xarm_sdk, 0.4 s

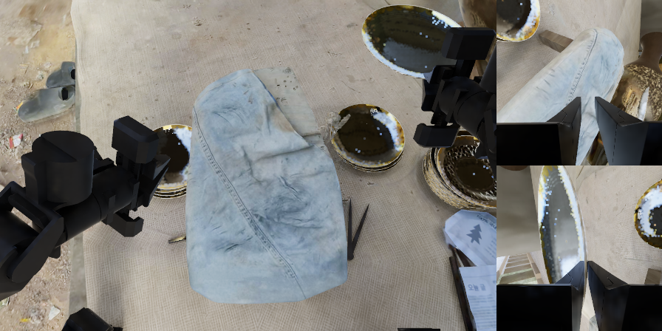R 432 -287 398, 88 5 -47, -47 -3 -88, 2. L 258 158 354, 73 -44 -52, 44 -26 86, 13. Camera -1 14 823, 49 1 -87, 5 -100 1
right.set_servo_cartesian([432.1, -286.7, 398.4, -117.9, 0.1, -86.6])
right.set_gripper_position(17)
left.set_servo_cartesian([257.6, 157.8, 354.3, 121.0, 0.1, 58.9])
left.set_gripper_position(126)

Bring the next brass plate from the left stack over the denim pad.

right.set_servo_cartesian([432.1, -286.9, 398.4, -117.9, 0.1, -86.7])
right.set_gripper_position(0)
left.set_servo_cartesian([302.3, 175.0, 274.0, 124.8, 0.4, 65.3])
left.set_gripper_position(136)
